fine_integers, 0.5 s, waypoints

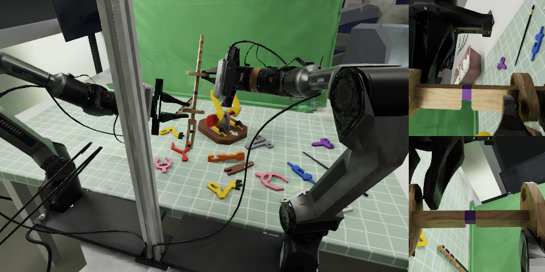R 241 -21 300, 33 93 -14, 40 -1 92, 8. L 184 24 222, 36 -92 -15, -41 -1 -91, 24. Camera -390 -207 531, 81 25 -54, 29 -96 0
24095,-2084,30042,-8352,-21941,-20466,796,18354,2382,22181,8838,-22050,20369,2364

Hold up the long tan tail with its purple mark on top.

24093,-2084,30035,-8329,-21966,-20473,0,18669,2170,21960,8779,-22199,20405,2313
